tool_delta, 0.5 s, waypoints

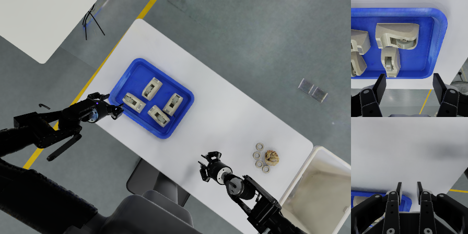R 124 874 -166, -37 91 19, -45 0 -90, 29. L -263 824 99, 26 89 38, -82 0 57, 71. Camera 1003, 0 100 3, 100 0 0

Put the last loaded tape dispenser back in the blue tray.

R500500500500500500501 L502499500500500500501
